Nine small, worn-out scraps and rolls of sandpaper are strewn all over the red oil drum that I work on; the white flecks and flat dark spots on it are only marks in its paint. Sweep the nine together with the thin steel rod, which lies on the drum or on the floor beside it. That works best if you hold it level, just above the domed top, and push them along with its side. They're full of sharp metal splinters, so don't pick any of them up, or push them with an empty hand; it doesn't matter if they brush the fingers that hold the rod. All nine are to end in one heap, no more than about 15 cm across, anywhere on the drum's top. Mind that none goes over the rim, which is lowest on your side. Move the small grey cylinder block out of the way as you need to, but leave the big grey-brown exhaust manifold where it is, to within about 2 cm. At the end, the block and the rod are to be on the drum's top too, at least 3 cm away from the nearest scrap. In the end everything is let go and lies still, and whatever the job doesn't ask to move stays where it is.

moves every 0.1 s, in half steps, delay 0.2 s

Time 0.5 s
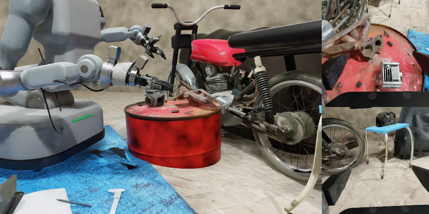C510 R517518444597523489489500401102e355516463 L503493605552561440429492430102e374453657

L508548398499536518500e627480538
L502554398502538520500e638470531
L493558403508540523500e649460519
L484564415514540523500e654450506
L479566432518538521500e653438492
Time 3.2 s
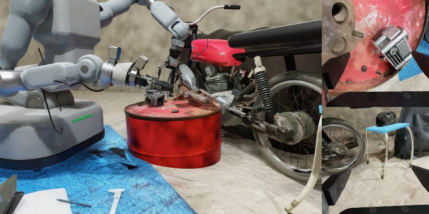C510 R517519445597524490489500401102e355516463 L508527590474597502405475481092e472394628

R496586558512486523460 L469504514507482488500
R496590558514486527460 L465504511505478488500
R496586558516488529460 L465506505503476488500e469476514
R496586558516490531460e534504477 L468504504503476486500e473460492
R497584562516492533460e544506473 L467504514505476486500
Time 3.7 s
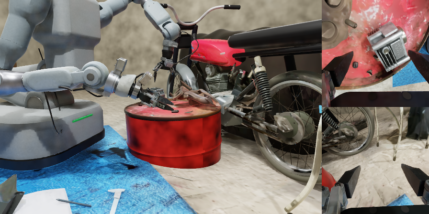C510 R515541459589545503498511401061e359515457 L501528592485599501409486462090e465389633

R498586556513494537473 L463506511503474486500
R500584558513498539488 L465506507501474486500e469478508
R498586554507496539500e593464379 L465504507501476486500e474472496
R496586558505498538500 L473514510501478488500
R496588554503500538500 L477524506501480490500
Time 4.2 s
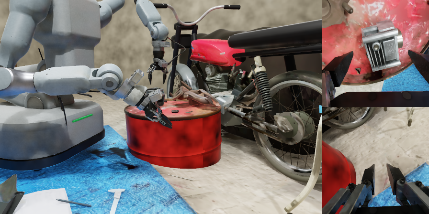C510 R514563474570570515495526404022e373514445 L495530594499600501420500441090e459384633

R498586558501502536500e601490488 L486528501499482490500e516490475
R500586554499506536500 L490530499499484492500e527484458
R500586558500508532500 L491532509502490496500
R498586556498510530500 L492534505
R498592550494510524500e570506551 L496532502e534508473
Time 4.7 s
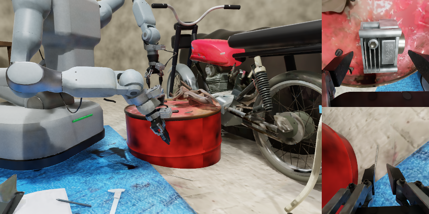C510 R513584489544589514482524405022e396512441 L493536595507600502430506429090e460382630

R502594546491510519500e571500548 L502530500e535504467
R508596529487510513500 L500522504
R514594523487510507500 L500514502
R510574507492506503500 L504506498500500500460
R504550500e542484501 L504504500500500500460e509496485
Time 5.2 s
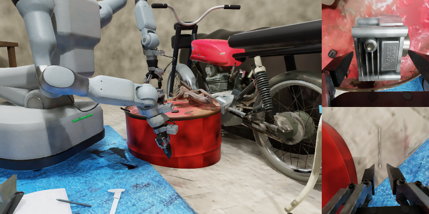C510 R515607499533594504469514406022e411513453 L492542595506600502430506429090e466384626

R505524492e531484486 L502502500500500500460e507494486
R505508490 L498502498500500500460
R502502496 L500502498500500500460
L500502500500500500460
L500502500
